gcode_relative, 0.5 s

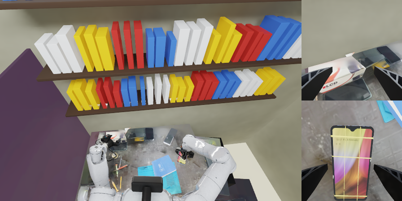R 419 -291 28, 0 0 -100, 30 95 0, 87. L 469 301 196, 79 -24 -57, -26 -96 3, 90. Camera -51 -19 1253, 67 3 -74, 5 -100 0

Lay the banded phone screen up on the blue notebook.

T1 G91 G1 X-0.7 Y0.1 Z-11.4 A0.0 B0.0 C0.0 S87.7
